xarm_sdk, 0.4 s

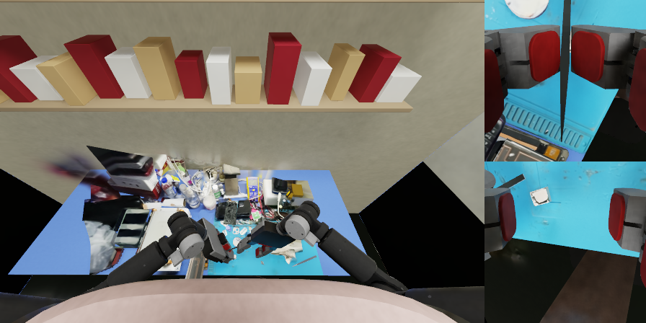R 278 -29 83, -7 44 -90, -11 -90 -43, 82. L 283 62 61, 3 -31 -95, -90 -42 11, 8. Base. Camera 79 0 943, 66 0 -75, 0 -100 0
right.set_servo_cartesian([277.8, -28.5, 82.8, -154.4, 6.7, -4.0])
right.set_gripper_position(655)
left.set_servo_cartesian([283.3, 62.2, 61.3, 173.2, -16.9, -63.1])
left.set_gripper_position(61)
base.move(0.0, 0.0, 0.0)

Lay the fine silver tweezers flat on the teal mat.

right.set_servo_cartesian([284.2, -25.1, 80.8, -160.1, 23.2, -25.1])
right.set_gripper_position(758)
left.set_servo_cartesian([287.2, 82.6, 58.6, 169.3, -13.0, -37.6])
left.set_gripper_position(57)
